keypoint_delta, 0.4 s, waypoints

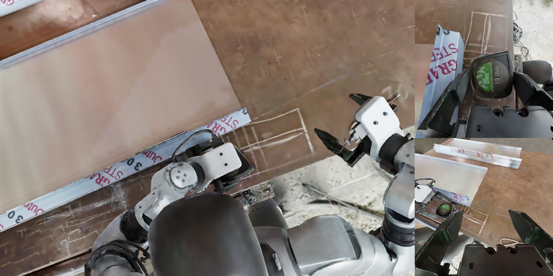R 224 765 157, -57 57 59, 73 4 68, 82. L 40 916 89, 61 74 26, 40 -1 -92, 72. Camera 956, 0 99 15, 100 0 0

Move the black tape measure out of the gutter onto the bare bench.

R500500500 L502511499501503491492503508
